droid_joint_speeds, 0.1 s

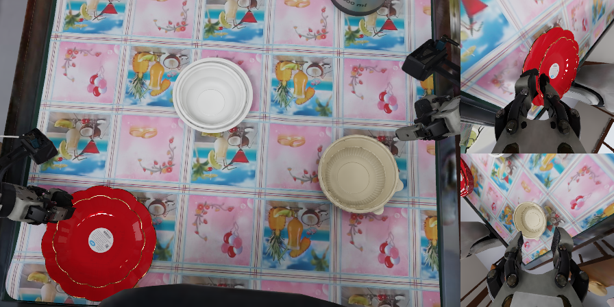R joints -19 -34 26 -72 7 -30 77, 475 -293 168, 5 52 -85, 67 -65 -36, 59. L joints 81 -29 -67 -91 1 -30 -64, 308 291 64, 1 -64 -76, -48 -67 56, 2. Camera 186 -11 1020, 25 2 -97, 7 -100 0

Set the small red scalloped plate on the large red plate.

[0.00, 0.00, 0.00, 0.00, 0.00, 0.00, 0.00, 0.50, 0.02, -0.03, 0.01, -0.01, 0.10, 0.00, 0.05, 1.00]
